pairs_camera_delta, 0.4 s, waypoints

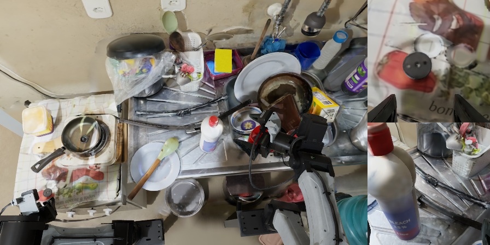R 190 20 746, -77 -34 54, 57 -75 33, 97. L -522 302 917, -20 -31 93, 94 -34 9, 49. Camera 884, -1 -40 -92

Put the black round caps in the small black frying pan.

R: position x=+0 y=+0 z=+0 grip=+1 | L: position x=-23 y=-18 z=+54 rotation rx=-0.5 ry=-1.4 rz=+0.7 grip=+1
